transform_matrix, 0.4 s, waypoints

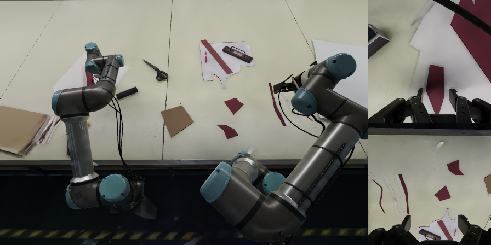R 370 -409 411, 45 3 -89, 0 100 3, 88. L 803 606 21, 0 0 -100, 19 98 0, 52. Camera -196 38 1083, 52 1 -85, 0 -100 -1
right matrix: -0.895 0.002 0.446 0.370 0.015 1.000 0.027 -0.409 -0.446 0.031 -0.895 0.411; gripper: 0.088
left matrix: -0.981 0.194 -0.002 0.803 0.194 0.981 -0.002 0.606 0.002 -0.002 -1.000 0.021; gripper: 0.052

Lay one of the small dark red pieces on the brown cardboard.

left matrix: -0.981 0.194 -0.001 0.799 0.194 0.981 -0.002 0.605 0.000 -0.002 -1.000 0.021
